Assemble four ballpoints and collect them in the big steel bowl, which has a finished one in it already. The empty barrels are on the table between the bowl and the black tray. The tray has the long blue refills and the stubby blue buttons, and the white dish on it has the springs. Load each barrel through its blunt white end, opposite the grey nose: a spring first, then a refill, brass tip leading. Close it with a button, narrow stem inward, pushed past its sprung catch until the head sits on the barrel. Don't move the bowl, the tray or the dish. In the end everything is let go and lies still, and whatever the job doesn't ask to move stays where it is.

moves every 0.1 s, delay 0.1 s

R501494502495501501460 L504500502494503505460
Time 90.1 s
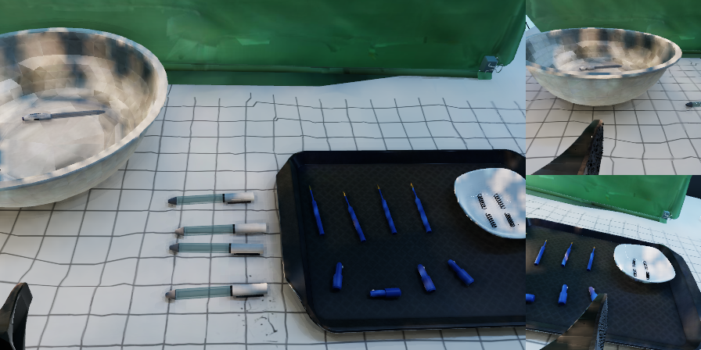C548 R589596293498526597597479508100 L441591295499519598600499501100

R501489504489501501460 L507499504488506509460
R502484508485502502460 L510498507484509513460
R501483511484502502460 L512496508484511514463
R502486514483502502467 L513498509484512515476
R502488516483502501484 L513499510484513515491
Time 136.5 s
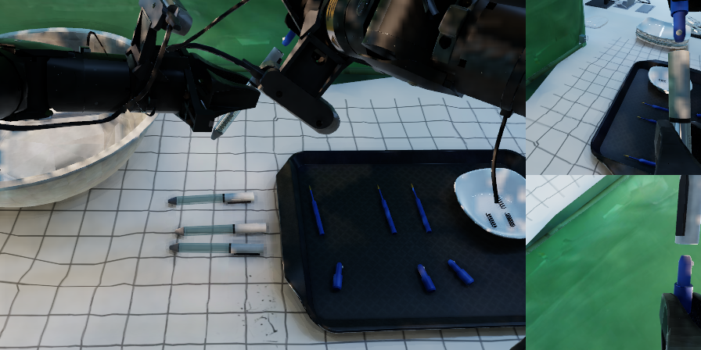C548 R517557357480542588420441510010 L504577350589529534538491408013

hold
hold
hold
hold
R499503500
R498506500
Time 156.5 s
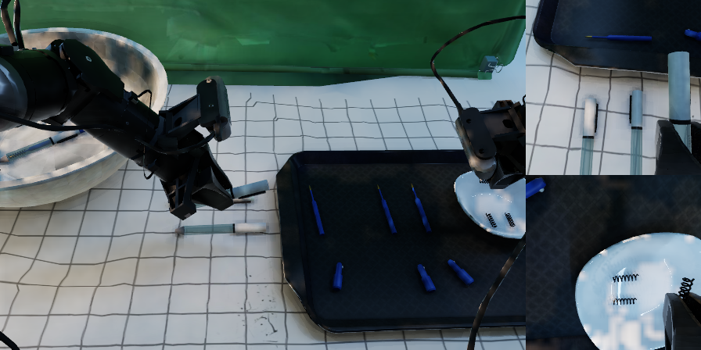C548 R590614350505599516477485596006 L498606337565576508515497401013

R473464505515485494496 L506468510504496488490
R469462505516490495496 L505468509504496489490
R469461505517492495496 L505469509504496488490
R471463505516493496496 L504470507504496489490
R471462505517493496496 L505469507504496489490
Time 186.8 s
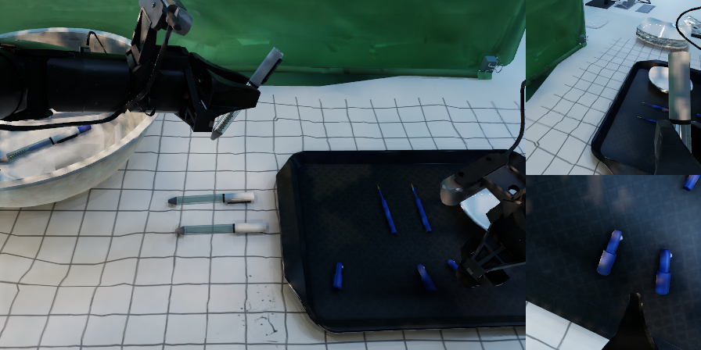C548 R576621318494599512585499552056 L504577350589529535539491408013

R502505501
R501503501
R501502502
R500502502
R500502502
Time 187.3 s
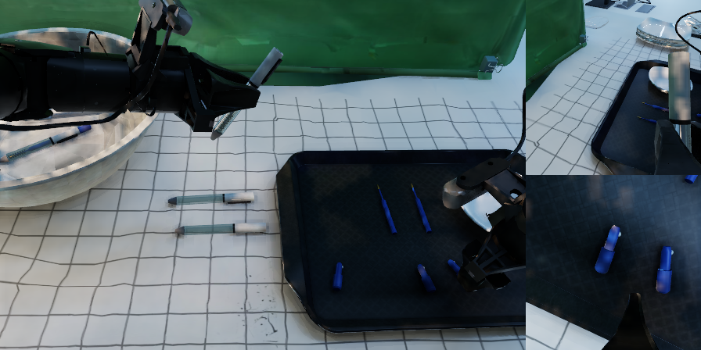C548 R577622318493599511586500552056 L504577350589529535539491408013

R500502501
hold
hold
hold
hold
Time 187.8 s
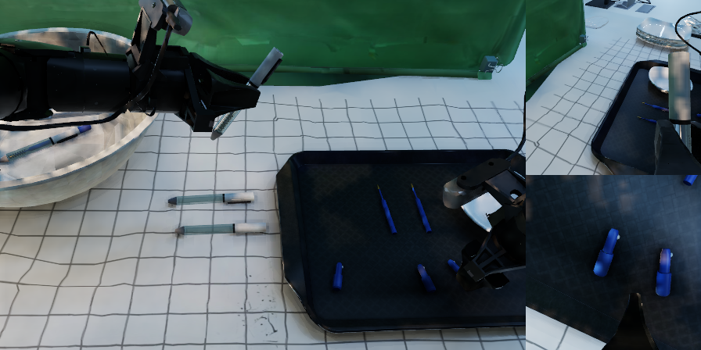C548 R577622318493599512586500551056 L504577350589529535539491408013

R497504498500502500473
R494509497500503500473
R494511497500503500485
R495510499
R497513500
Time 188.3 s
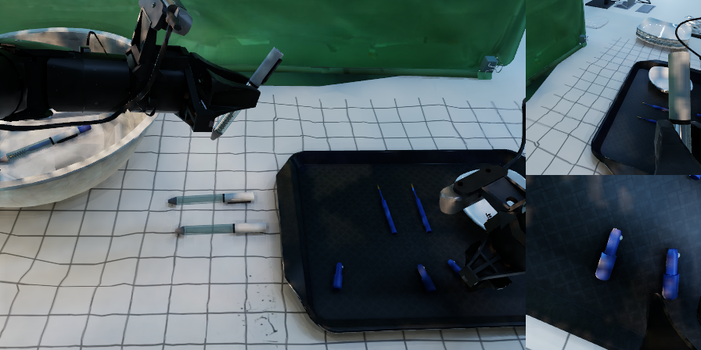C548 R576625318493599512588500548029 L504577350589529535539491408013

R498516500
R497514500
R497510500
R497506500
R497507499
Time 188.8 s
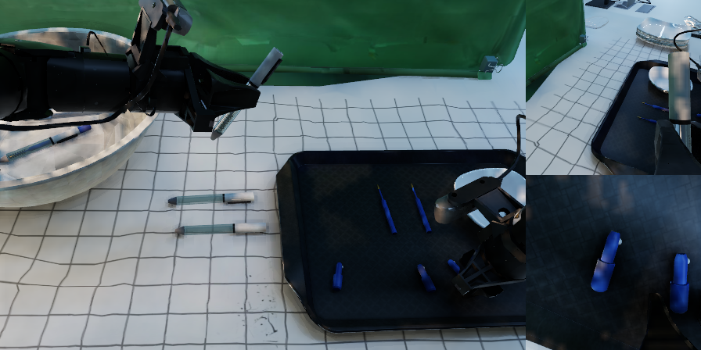C548 R576629318493599513588500547029 L504577350589529535539491408013

R497507498
R497506497
R498506497499500499472
R498507496499500499472
R499507496498500499486
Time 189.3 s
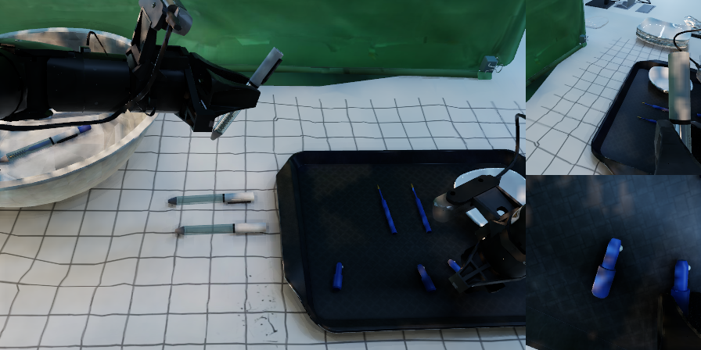C548 R575629319493599514588500547010 L504577350589529535539491408013

R500506496498499499491
R500506496498499499491
R500507496498499499491
R498482497
R496459498500499499491
R484443508507496498491
R473435519515493498491
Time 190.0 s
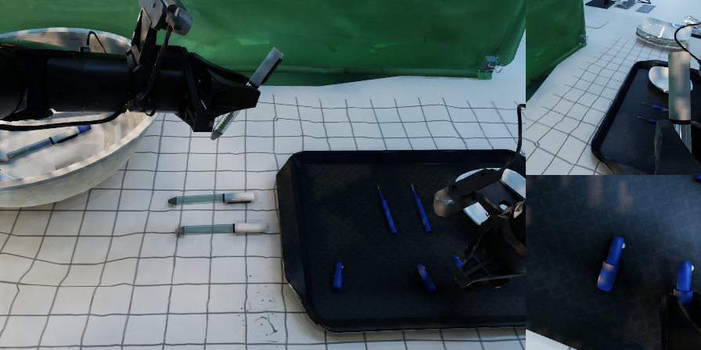C548 R574622318493599514588499548010 L504577350589529535539491408013

R478455517515472493491
R489474510511452487491
R497488502507437482491
R499491500507431480491
R499491501507430480491
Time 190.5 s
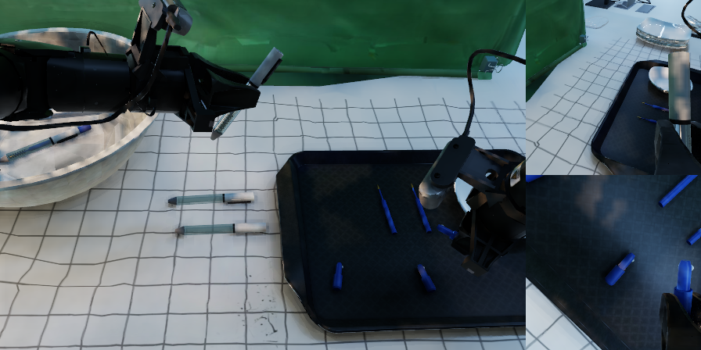C548 R569613323494597524542480588010 L504577350589529535539491408013

R499491501507429480491
R499491501507429480491
R499491502507429480491
R485473512513450484491
R472456522518469490491
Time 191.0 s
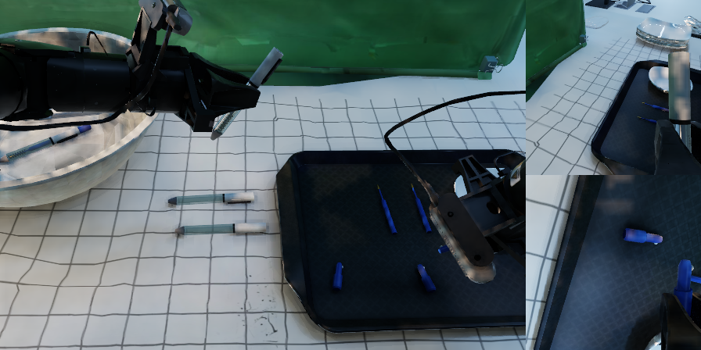C548 R568612324494596527447474581010 L504577350589529535539491408013

R462442529522484495491
R460437532524489497491
R460437531525491497491
R461437531525492497491
R461436531525492498491
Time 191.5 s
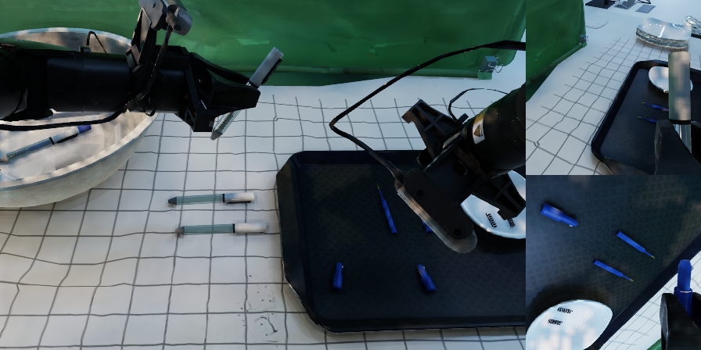C548 R552591337492584553431457558010 L504577350589529535539491408013

R460436532525492498491
R459438532524492498491
R459438531524492498491
R459437531525491498491
R459436530525491499491
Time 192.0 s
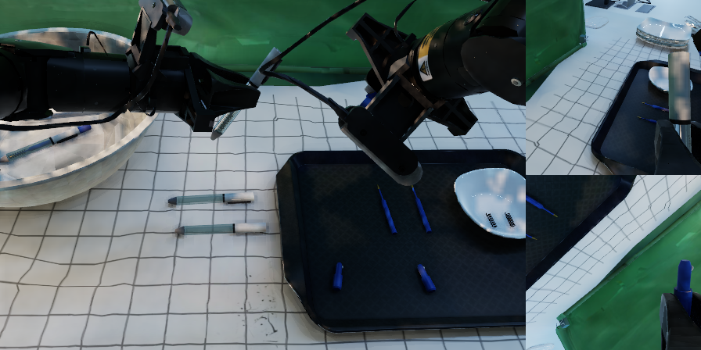C548 R535569350487564576422446532010 L504577350589529535539491408013

R458437529524491499491
R457438527524491499491
R468461515517494500491
R480482504510497500491
R489496498504500501491
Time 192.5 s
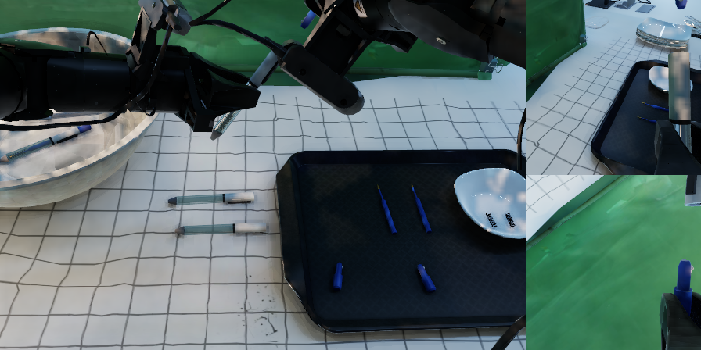C548 R520554359479544587419443509010 L504577350589529535539491408013

R493500497503500502491
R495500496
R495500496
R495498496
R495497496
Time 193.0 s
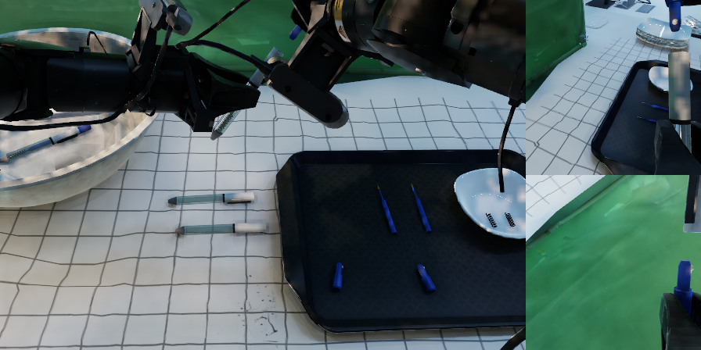C548 R518558358479543588419442509010 L504577350589529535539491408013

R495497496
R496495497
R497493498
R498492498
R498491498
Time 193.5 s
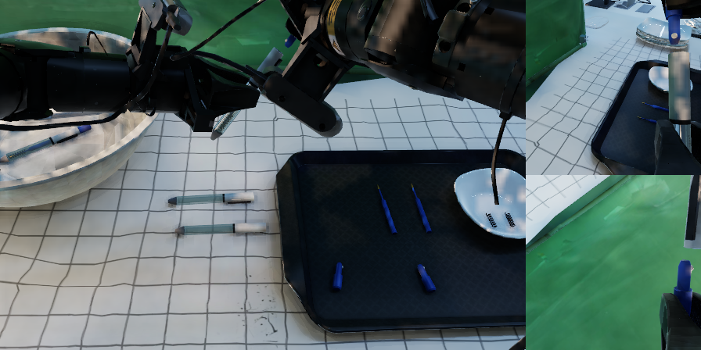C548 R517559358479543588419442509010 L504577350589529535539491408013

R499491498
R499491498
R499492498
R499492498
R500493499
R501494499
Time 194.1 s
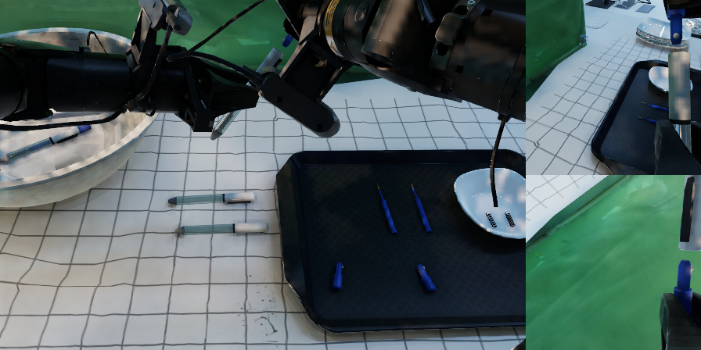C548 R516559357479542588419442508010 L504577350589529535539491408013

R501495500
R501496500
R501498500
hold
hold
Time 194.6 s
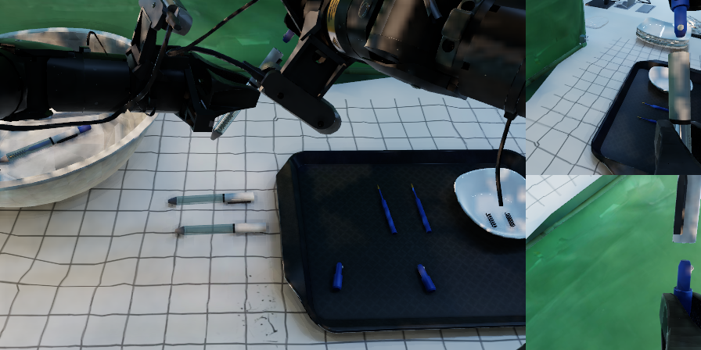C548 R517557357478541588420441508010 L504577350589529535539491408013

hold
R499503500
R498506500
R497508500
R497509499
R497509499
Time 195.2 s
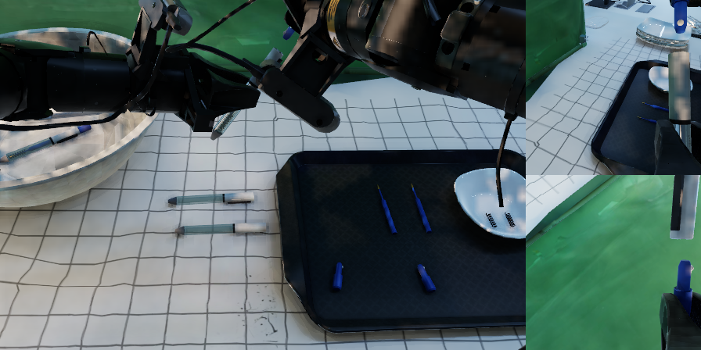C548 R517557357479540589420440508010 L504577350589529535539491408013

R497509499
R497509500
R498509500
R498509500
R498508500
R499506500
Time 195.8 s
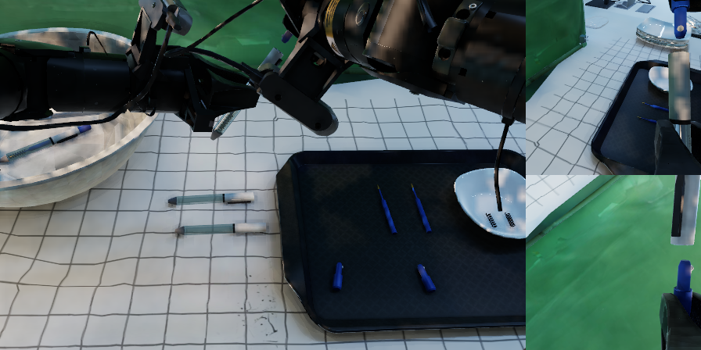C548 R516558357478541589420441508010 L504577350589529535539491408013

R499504500
hold
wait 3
R500501500
R500502500
R499503499
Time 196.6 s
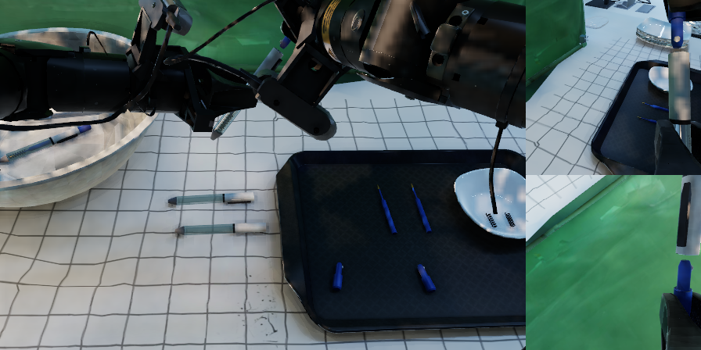C548 R516559357478541589420441508010 L504577350589529535539491408013

R499503499
R498503499
R498503499
R497502499
R497502499
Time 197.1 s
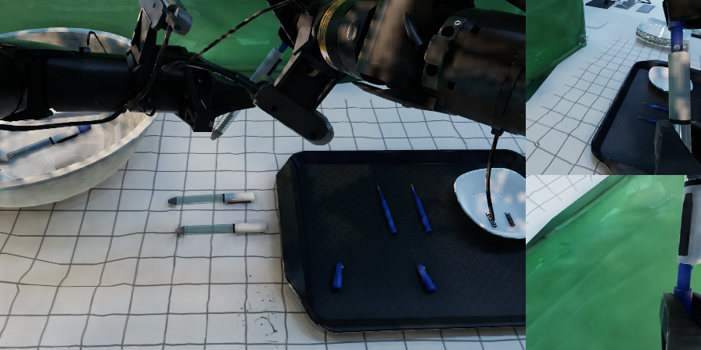C548 R515560357478541589420441508010 L504577350589529535539491408013

R497502499
R498501499
hold
hold
hold
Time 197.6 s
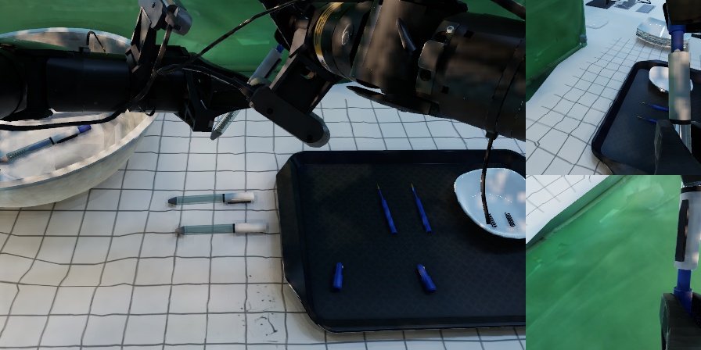C548 R515561357478541589420441507010 L504577350589529535539491408013

hold
R498503498
R497505498
R494508497
R492511496
R493510496
R496507497
